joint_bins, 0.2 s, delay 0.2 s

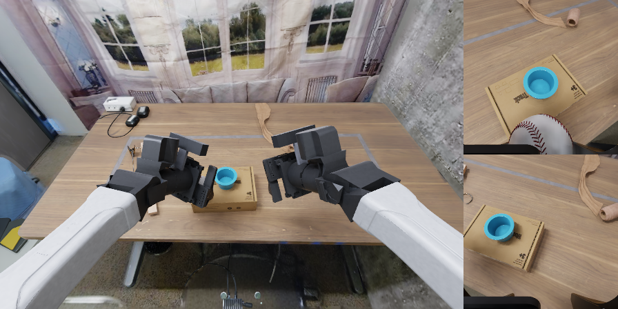R joints 22 84 74 -34 0 0, 363 -105 194, 67 27 -69, 37 -93 0, 74. L joints -14 84 68 -28 14 8, 367 121 168, 61 -40 -68, -50 -86 6, 71. Camera 38 18 670, 68 2 -73, 1 -100 -2

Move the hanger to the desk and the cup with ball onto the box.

128 128 128 128 128 128 255 128 128 128 129 127 127 207
